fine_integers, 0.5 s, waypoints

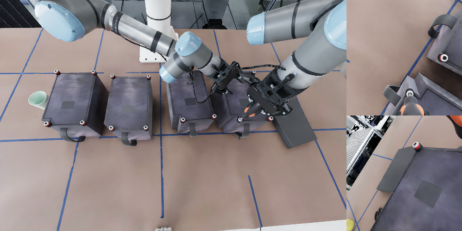R 450 327 189, 13 78 -61, 49 -59 -64, 56. L 600 319 280, -1 4 -100, -85 -53 -1, 33. Camera 807 9 705, -40 7 -91, 6 100 5
44981,32743,18891,-22091,-5088,-4296,5602,60033,31911,27981,-27226,15128,431,3290

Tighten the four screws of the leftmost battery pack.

44966,32558,18598,-22154,-5070,-4263,5631,59925,34308,30049,-29002,11489,528,993
